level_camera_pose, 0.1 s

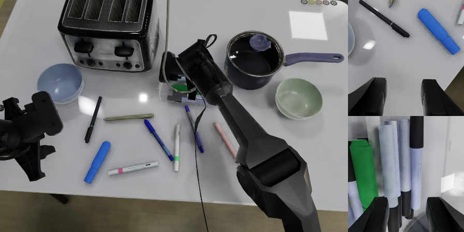R 62 611 418, 8 89 46, 15 -46 87, 34. L -273 509 181, 4 95 31, 39 27 -88, 31. Camera 692, 0 91 42, 100 0 0
R515653355508589546515454587034 L432627295504595531539527412031

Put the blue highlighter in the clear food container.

R518645350507589544517455588035 L435632295504596526549521415038
